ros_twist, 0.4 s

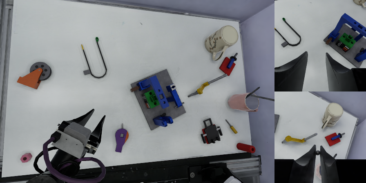R 311 -387 321, 89 35 -31, 42 -88 21, 7. L 285 203 250, 85 -48 -20, -45 -87 19, 32. Camera 297 199 700, 12 -23 -97, -2 -97 23

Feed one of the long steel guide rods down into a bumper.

right_twist: {linear: {x: 0.095, y: 0.109, z: 0.022}, angular: {x: 0.09, y: 0.23, z: 0.04}}
right_gripper: {position: 0.000}
left_twist: {linear: {x: 0.000, y: 0.000, z: -0.001}, angular: {x: 0.00, y: 0.00, z: 0.00}}
left_gripper: {position: 0.033}
